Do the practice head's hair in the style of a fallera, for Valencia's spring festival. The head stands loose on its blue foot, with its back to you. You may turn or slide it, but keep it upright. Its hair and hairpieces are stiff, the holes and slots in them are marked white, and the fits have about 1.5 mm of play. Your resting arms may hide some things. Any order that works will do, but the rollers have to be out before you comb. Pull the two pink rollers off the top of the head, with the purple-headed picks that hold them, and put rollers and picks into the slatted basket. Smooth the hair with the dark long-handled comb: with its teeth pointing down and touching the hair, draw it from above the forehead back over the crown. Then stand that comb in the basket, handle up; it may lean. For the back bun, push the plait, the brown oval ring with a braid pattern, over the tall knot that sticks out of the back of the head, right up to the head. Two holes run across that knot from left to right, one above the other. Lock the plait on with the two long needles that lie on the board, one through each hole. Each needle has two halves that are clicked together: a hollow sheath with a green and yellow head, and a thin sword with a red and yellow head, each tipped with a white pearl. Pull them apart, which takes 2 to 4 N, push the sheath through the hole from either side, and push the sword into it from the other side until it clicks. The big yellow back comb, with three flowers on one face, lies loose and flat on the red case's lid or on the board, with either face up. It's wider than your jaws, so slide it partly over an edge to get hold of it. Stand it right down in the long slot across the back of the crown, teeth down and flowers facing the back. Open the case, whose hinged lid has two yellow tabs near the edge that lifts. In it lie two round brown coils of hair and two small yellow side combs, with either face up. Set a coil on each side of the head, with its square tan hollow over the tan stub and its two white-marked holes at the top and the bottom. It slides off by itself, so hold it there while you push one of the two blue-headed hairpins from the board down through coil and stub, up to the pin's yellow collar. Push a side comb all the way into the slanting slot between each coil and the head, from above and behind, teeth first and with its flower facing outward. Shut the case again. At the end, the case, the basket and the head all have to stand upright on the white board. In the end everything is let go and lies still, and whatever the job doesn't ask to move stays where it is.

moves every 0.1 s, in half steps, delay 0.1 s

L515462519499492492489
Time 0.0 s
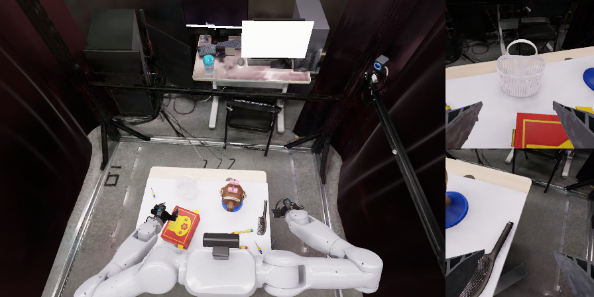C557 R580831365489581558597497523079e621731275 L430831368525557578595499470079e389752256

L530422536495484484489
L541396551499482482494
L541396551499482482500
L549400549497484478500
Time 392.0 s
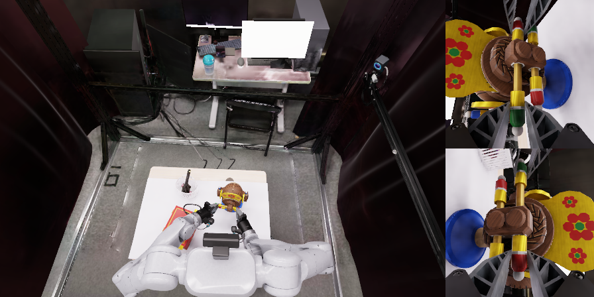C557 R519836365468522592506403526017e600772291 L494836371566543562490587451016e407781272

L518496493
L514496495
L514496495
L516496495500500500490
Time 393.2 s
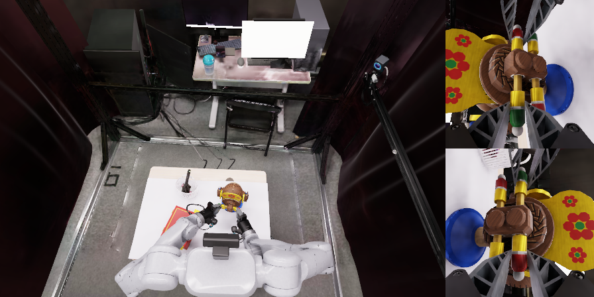C557 R520836365468522592506403525017e600772291 L498836370566544561488586451016e409782273

L515494491
L515494491
L515494491
L515494491
R502500498500502502514 L515494491
R504500498500500500509 L515494491
R504500498500500500506 L513494491
R510504499 L513494493
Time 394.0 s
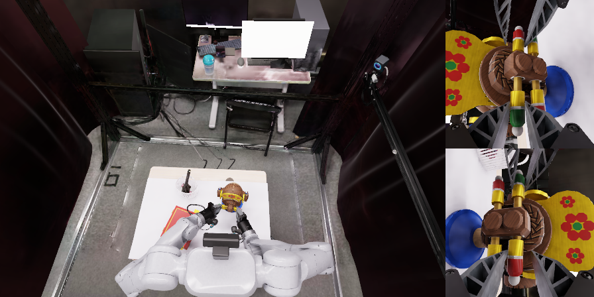C557 R520835365468521592507403525026e600772291 L499836369566543561489586451016e409782272

R510504499 L514496495
R512504499 L514496497
R512504499 L512496497
R512504499 L512496499
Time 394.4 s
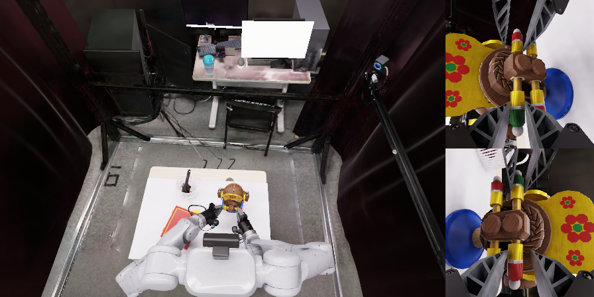C557 R521835365468521592507403525026e600771291 L501836368567543560489586451016e410783272

R512504499 L512496499
R508504499 L508494501
R506506498 L504494500
R506506498 L504496502
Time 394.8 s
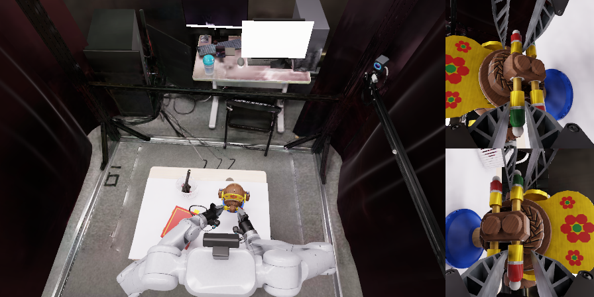C557 R522835365468521592507403525026e601771291 L502836368567543560489586451016e411783272

R506504498 L504496502
R506504500 L504494502
R506504500 L502494502
R506506500 L502496502
R506506500 L504496502
R506504500 L502494502
R506504500 L502494502
R506504500 L502496502
R506504500 L502496502
R506504500 L502494502
R504504500 L502494502
R502504500 L502496502
R502504498 L502496502
L502494502
L502494502
L502496502
L502496502
L502494500
L504494500502496500490
L504494500502494500490
L504496500502494498490
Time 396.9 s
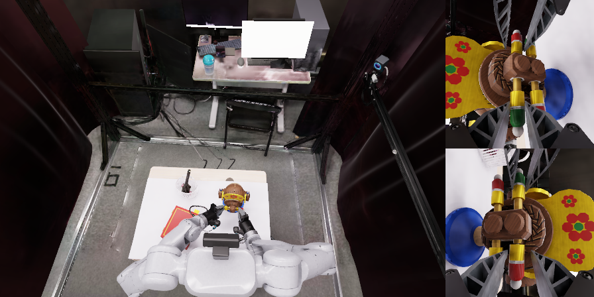C557 R522835365468522592506403525026e601771290 L502836368566543561489586451016e411783272

L500496500502494498490
L500496500502492498490
L500496502
L500496502
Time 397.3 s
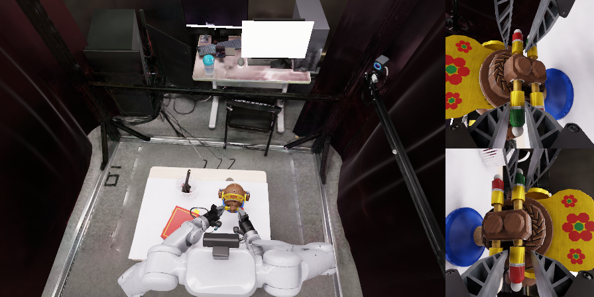C557 R522835365468522592506403525026e601771290 L503836367564543564492587451016e412784270

L500496504
L500496504
L498496504
L498496504
L498496504
L498496504
L498496504
L500496502
L504498502
L504498502
L506498502
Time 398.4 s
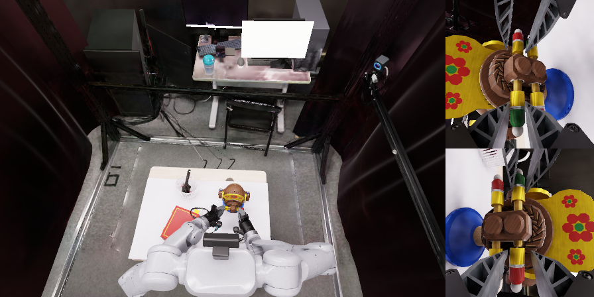C557 R522835365468522592506403525026e601771290 L503836367563542565492587451016e412784270

L504498502
L502498502
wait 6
L500500502500500500514
L500502500500500500510
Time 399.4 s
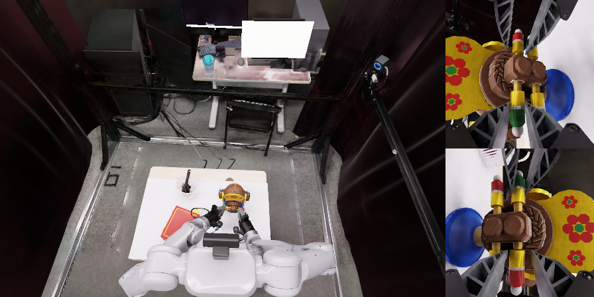C557 R522835365468522592506403525026e601770290 L504836367563542565492587451016e413784270

R503496490 L500502500500500500507
R507494478 L496508496
R510492471 L496508496
R510494471 L496508496
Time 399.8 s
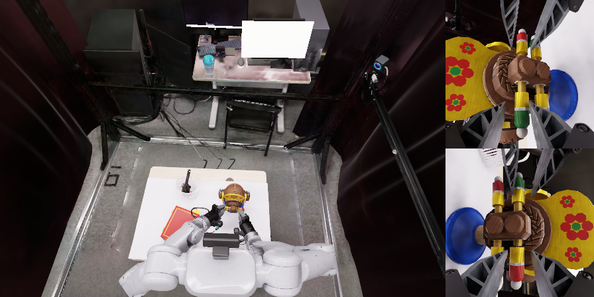C557 R523835362468522592506403525026e602770289 L504835368564541565493587452025e413784270

R512488475 L491506489
R513484479 L485502485
R515482481 L481500483
R515482479 L481500483
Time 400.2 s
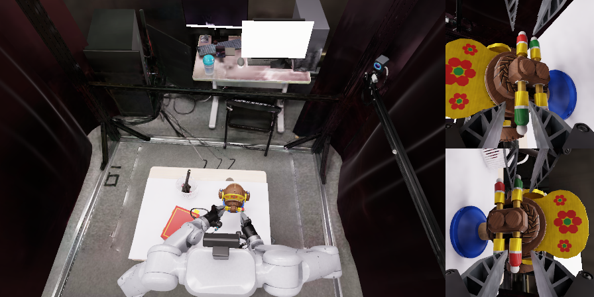C557 R526833358468522592506403525026e605767287 L503834366564541565493588452025e412783269

R515482479 L481500483
R511484483 L483502485
R513482487 L483502487
R515478489 L481498487
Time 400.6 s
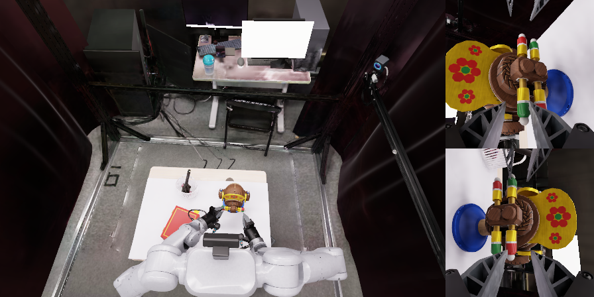C557 R528830354468522592506404525026e608764285 L501832364564541565493588452025e409781267

R519476491 L479496487
R517474491 L479496487
R517474491 L479496487
R517474491 L481496487
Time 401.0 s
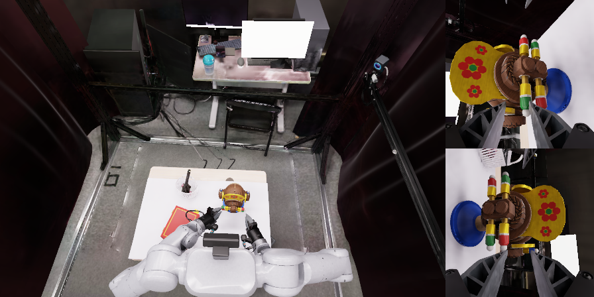C557 R532826352469523592506404526026e611759283 L498830362564541565493588452025e406778265

R519474491 L481496485
R516474493 L481498487
R510482497 L485502491
R502490500 L485500491
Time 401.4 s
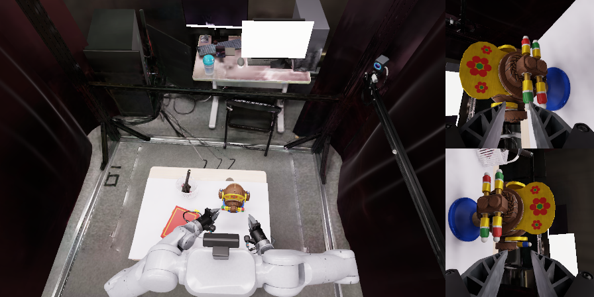C557 R535822350469523592506404526026e613755281 L495827360564541565493588452025e403775264

R498494500 L483496491
R498494500 L483494491
R498494502 L483494491
R498496502 L485496491
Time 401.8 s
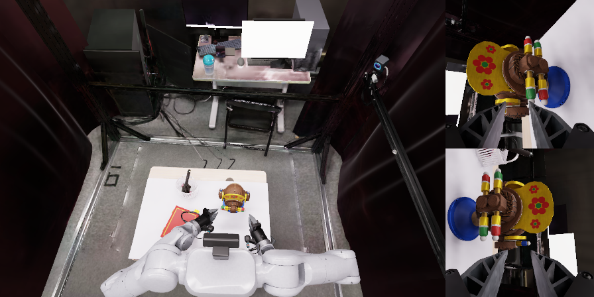C557 R535821350469523592506404526026e614754281 L493825359564541565493587452025e401773263

R498496502 L484498493
R498496502 L486500493
R498496502 L486500493
R498496502 L486500493
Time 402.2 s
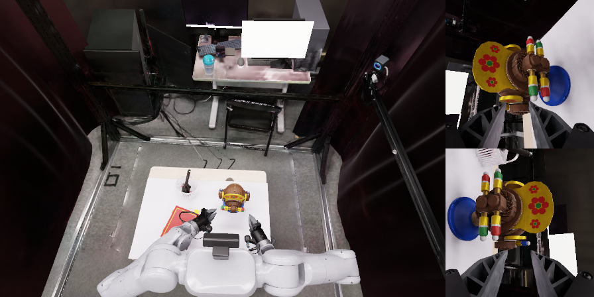C557 R535821350469523592506404526026e614754281 L491822358564541565493587452025e399770263

L488502495
L488502495
L488502495
L488502493
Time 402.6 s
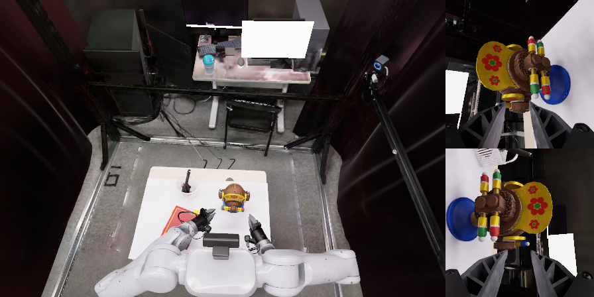C557 R535821350468522592506403525026e614754281 L490821358564541565493587452025e397768262

L488502493
L490502493
L490502495
L488502495
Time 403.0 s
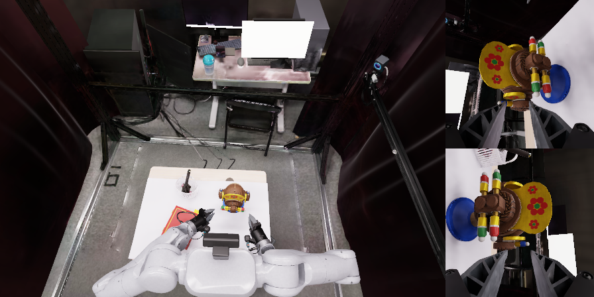C557 R535821350468522592506403525026e614754281 L489820357564541565493587452025e396767262

L488502495
L488502493
L490504495
L494506498
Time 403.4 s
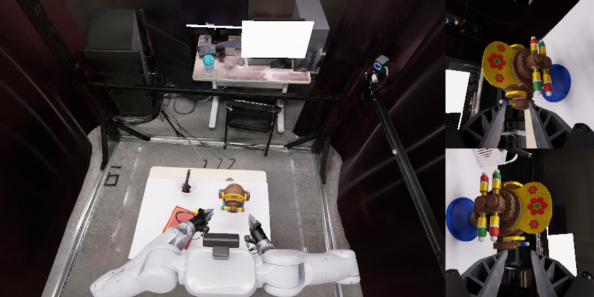C557 R535821350468522592506403525026e614754281 L488818357564541565493587452025e395765262

L494508498
L494508496
L494508498
L496508498
L496508498
L496508498
L496508498
L496508498
L496508498
L496506498
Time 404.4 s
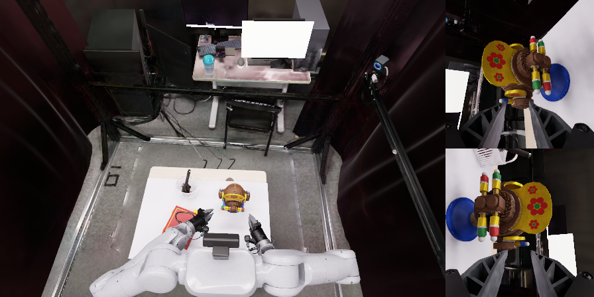C557 R535821350468522592506403525026e614754281 L488819356564541565493587452025e395765262

L498504498
L498504498
L498504498
L498504498
L498504498
L498504498
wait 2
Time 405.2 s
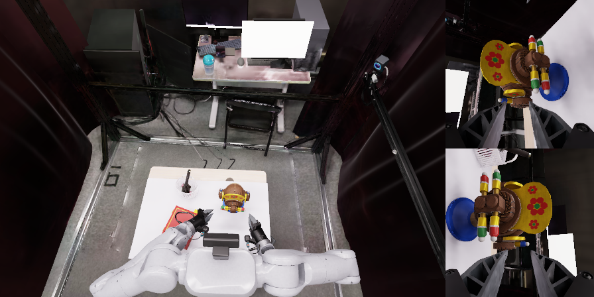C557 R535821350468522592506403525026e614754281 L487819356564542565493587451025e395765262

hold
hold
hold
hold
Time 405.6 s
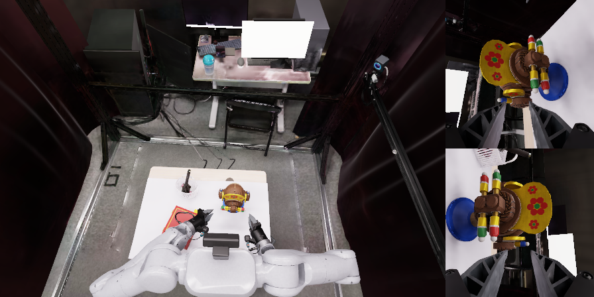C557 R535821350468522592506403525026e614754281 L487819356564542565493587451025e394765262

hold
hold
hold
hold
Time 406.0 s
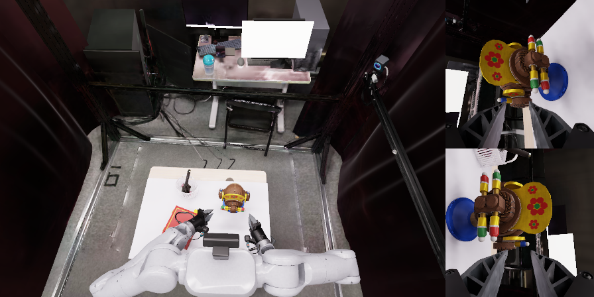C557 R535821350468522592506403525026e614754281 L487819356564542565493587451025e394765262

hold
hold
hold
hold
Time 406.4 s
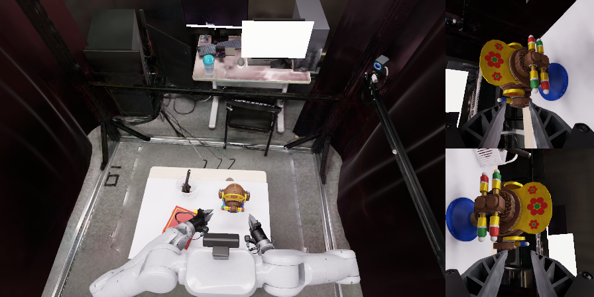C557 R535821350468522592506403525026e614754281 L487819356564542565493587451025e394765262

done
